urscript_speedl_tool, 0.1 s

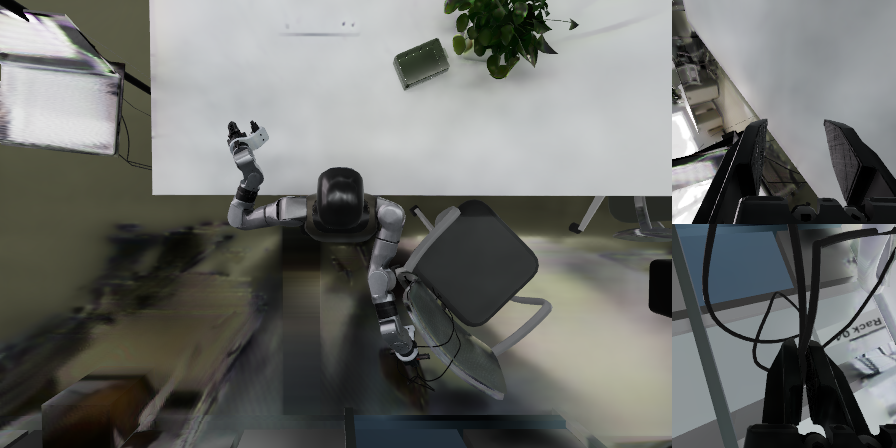R 250 1137 -478, 42 59 -69, 91 -34 26, 4. L -315 1177 263, -34 65 68, 25 76 -60, 41. Camera 1333, 0 100 -3, 100 0 0

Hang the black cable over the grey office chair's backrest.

speedl(in_tool([0.000, 0.000, 0.000, 0.00, 0.00, 0.00]), a=5) # right
rq_move(255) # right
speedl(in_tool([0.000, 0.000, 0.000, 0.00, 0.00, 0.00]), a=5) # left
rq_move(127) # left
